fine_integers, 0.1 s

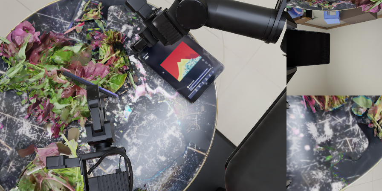R 484 -215 -1, 42 0 -91, 1 -100 0, 107. L 392 55 247, 80 -60 0, 0 0 100, 67. Camera 200 96 898, 16 -17 -97, -73 -68 0
48442,-21479,-78,-30673,-79,-6693,10660,39227,5540,24745,14491,7202,7207,6709

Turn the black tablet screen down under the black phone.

48616,-21501,-485,-30663,-60,-6722,10658,39232,5527,24769,14491,7196,7207,2588
